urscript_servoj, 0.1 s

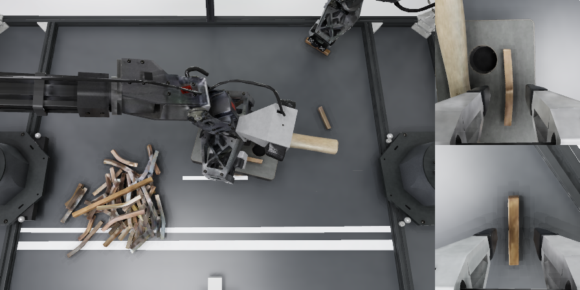R joints -63 17 22 3 42 -26, 352 -261 33, 11 14 -98, 80 -60 0, 32. L joints 6 21 -4 -9 53 25, 27 -58 137, -9 -36 -93, -96 26 -1, 31. Camera -131 -13 704, 29 1 -96, 0 -100 -1
servoj([-1.0921, 0.2975, 0.3915, 0.0556, 0.7403, -0.4610]) # right
rq_move(114) # right
servoj([0.1049, 0.3702, -0.0741, -0.1606, 0.9195, 0.4427]) # left
rq_move(117) # left

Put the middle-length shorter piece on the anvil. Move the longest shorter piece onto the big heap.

servoj([-1.0943, 0.3348, 0.4177, 0.0585, 0.6896, -0.4677]) # right
rq_move(112) # right
servoj([0.1057, 0.4072, -0.0336, -0.1680, 0.8710, 0.4627]) # left
rq_move(115) # left
